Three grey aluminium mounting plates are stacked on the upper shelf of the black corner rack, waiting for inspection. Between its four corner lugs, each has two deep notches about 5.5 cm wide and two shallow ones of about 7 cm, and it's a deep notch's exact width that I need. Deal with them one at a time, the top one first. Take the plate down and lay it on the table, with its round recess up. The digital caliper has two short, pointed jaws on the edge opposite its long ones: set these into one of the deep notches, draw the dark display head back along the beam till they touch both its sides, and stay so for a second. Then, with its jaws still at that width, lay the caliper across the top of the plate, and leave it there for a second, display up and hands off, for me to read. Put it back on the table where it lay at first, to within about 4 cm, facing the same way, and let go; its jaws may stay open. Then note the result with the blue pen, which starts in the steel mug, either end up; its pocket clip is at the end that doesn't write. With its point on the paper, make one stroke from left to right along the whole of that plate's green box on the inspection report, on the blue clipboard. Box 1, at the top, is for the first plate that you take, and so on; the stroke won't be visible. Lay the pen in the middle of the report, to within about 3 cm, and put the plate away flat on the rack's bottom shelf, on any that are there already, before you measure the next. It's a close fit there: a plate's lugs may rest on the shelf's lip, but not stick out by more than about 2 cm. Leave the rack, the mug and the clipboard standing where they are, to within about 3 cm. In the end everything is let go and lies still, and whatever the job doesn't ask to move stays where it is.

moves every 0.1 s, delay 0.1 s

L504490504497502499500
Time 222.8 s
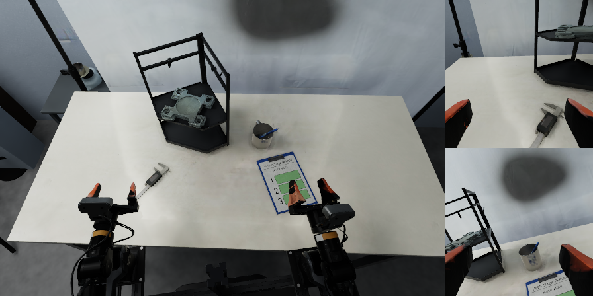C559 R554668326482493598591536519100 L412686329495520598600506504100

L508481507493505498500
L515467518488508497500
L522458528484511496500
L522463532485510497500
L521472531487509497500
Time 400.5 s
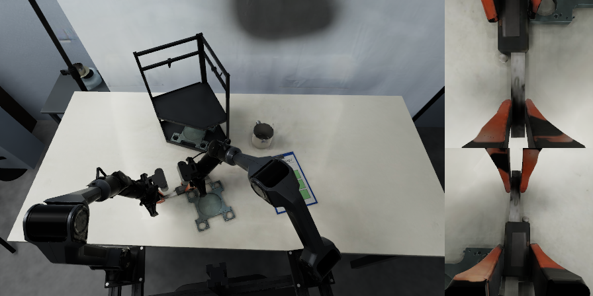C559 R458729344442577474461501592029 L437731334534593512538498407014

R496502496
R496502496
R496502496
R496502496
R496502496
R496502496
R496502496
R496502496
R496502496
R496502496
R496502496
R496502496
R496502496
R496502496
R498502497
R500502498
R500502498
R500502498
R500502498499501500514
R500502498499501500512
R500502498499501500507
R505502502
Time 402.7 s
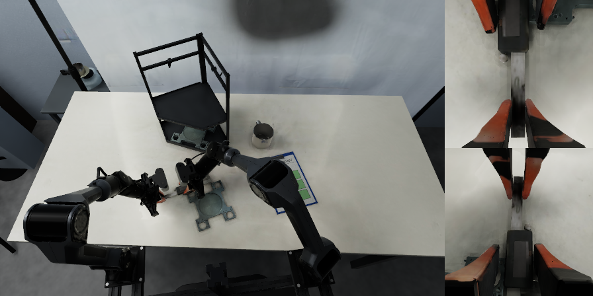C559 R456729342441576474461501592040 L438730334534593512538499407014

R506502505 L498500499
R506502505 L498500499
R508490505
R508478505
R514471505500501499500
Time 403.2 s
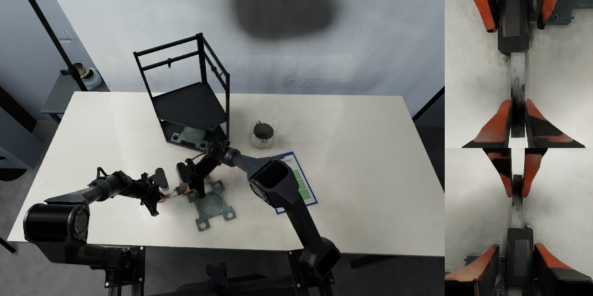C559 R457729343441577474462502592040 L438730334535593512538498407014

R518468505500503498500
R532477506499510496500 L499494499
R545488507498516494500 L499487499
R560496511498523492500 L500481499
R568499516500527491500 L500478499
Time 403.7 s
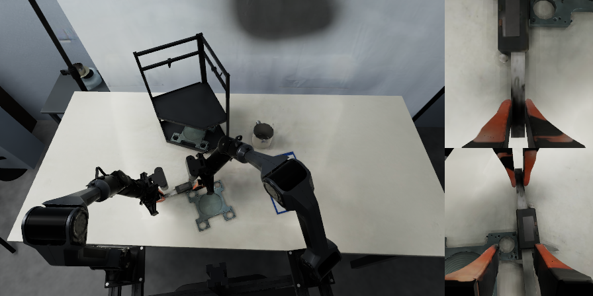C559 R469720344442579479473506596040 L437728334535593513539499408014

R573499519500530490510 L505483496
R575498519500531490510 L509487493
R576499519500531489505 L522493487
R577499518500531489500 L533497482
R577499518500531489500 L542501477
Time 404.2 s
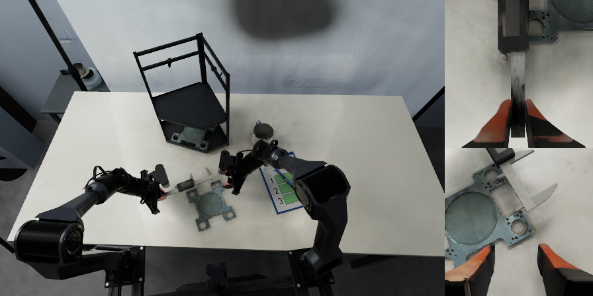C559 R497720347449586497512510599049 L440722333535593513539499408014

R578500517500531489500 L544503475
R578500517500530489500 L541503479
R578500517500530489500 L538502483
R576499517500530489500 L529503489
R574499516500529489500 L521504493
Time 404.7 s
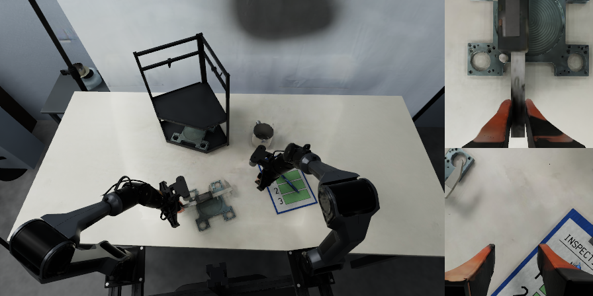C559 R529721351465593512553509584049 L457723322534593510538496407014

R561499513500523491500 L512509498
R548499511500518493500 L506514500
R528498507501510495500 L502517501
R514497506502505497500 L502517502
R505496505502502498500 L502511502503502500490
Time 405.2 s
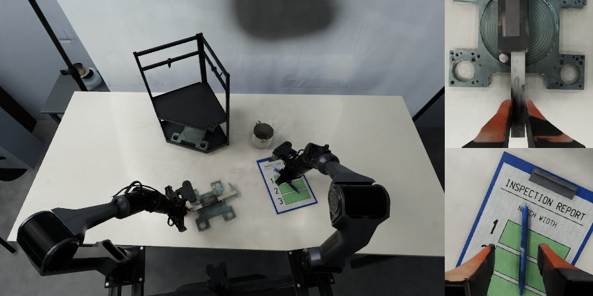C559 R552721354480597517577504563049 L462726320534594511540496408014

R503496505 L502505502503502500490
R502496505 L501502502503502501490
R502496505 L501502501502502501490
R501496505 L500502501
R501497504 L500502501
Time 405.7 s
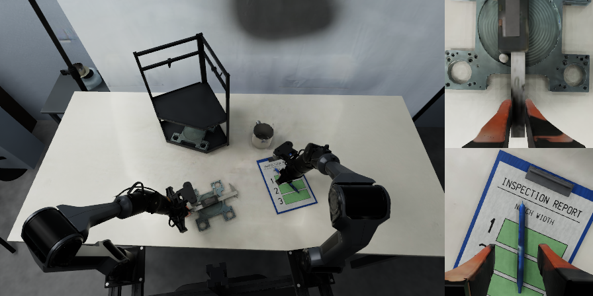C559 R553721354482597518579503562049 L462729320534593512539497408014

R500498503 L500502501
R500499502
hold
hold
hold
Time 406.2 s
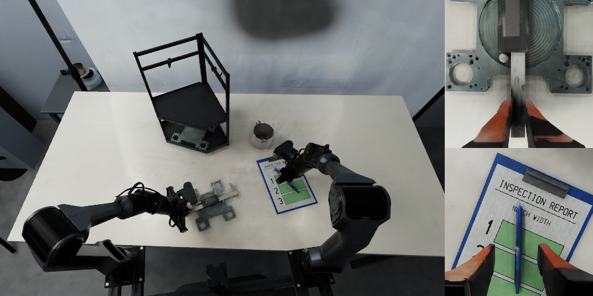C559 R553721355482597519579502562049 L463729320534593513539499408014

hold
L500501499500501500536
L500501499500501500536
L500501499499500500527
L499501498498499500507
L499501498
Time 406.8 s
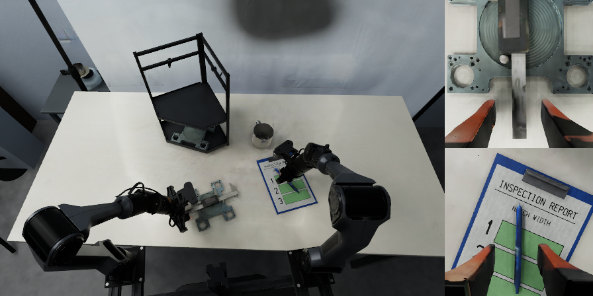C559 R553721355482597519579502562049 L463729321534593514537500407048

hold
L499500498
L499493498
L500485499
L500478501
